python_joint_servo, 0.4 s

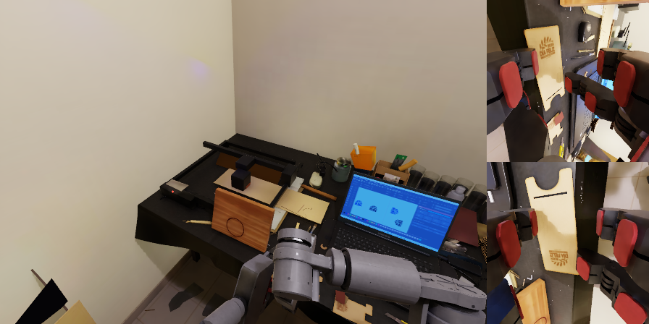R joints 148 -102 9 73 36 -102 18, 543 -176 16, 29 -18 -94, -81 48 -34, 106. L joints -81 -111 157 -84 48 53 -131, 582 -119 67, 68 -47 -57, 47 -32 82, 106. Torso joints 582. Base. Camera 130 1 802, 83 0 -56, 0 -100 -1
right.servo_j([2.579, -1.774, 0.163, 1.268, 0.629, -1.779, 0.310])
right.gripper.move(0.106)
left.servo_j([-1.412, -1.941, 2.740, -1.474, 0.829, 0.929, -2.281])
left.gripper.move(0.106)
torso.move(0.582)
base.move(0.000, 0.000, 0.000)

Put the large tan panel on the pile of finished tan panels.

right.servo_j([2.593, -1.771, 0.172, 1.247, 0.643, -1.754, 0.262])
left.servo_j([-1.402, -1.940, 2.752, -1.534, 0.826, 0.992, -2.264])
